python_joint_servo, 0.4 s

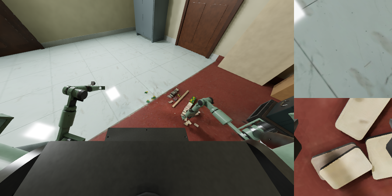R joints 113 -64 -107 -67 41 82 7, 495 -455 42, 0 0 -100, 18 -98 0, 59. L joints 69 91 -90 -111 4 83 -16, 675 456 367, 74 1 -67, -2 -100 -3, 75. Torso joints 69. Base. Camera 104 2 941, 61 0 -79, 0 -100 1
right.servo_j([1.974, -1.113, -1.865, -1.169, 0.711, 1.426, 0.114])
right.gripper.move(0.059)
left.servo_j([1.213, 1.581, -1.568, -1.945, 0.076, 1.455, -0.280])
left.gripper.move(0.075)
torso.move(0.069)
base.move(0.000, 0.000, 0.000)

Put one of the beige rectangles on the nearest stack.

right.servo_j([1.952, -1.074, -1.917, -1.210, 0.760, 1.410, -0.072])
right.gripper.move(0.060)
base.move(0.000, 0.000, -0.001)
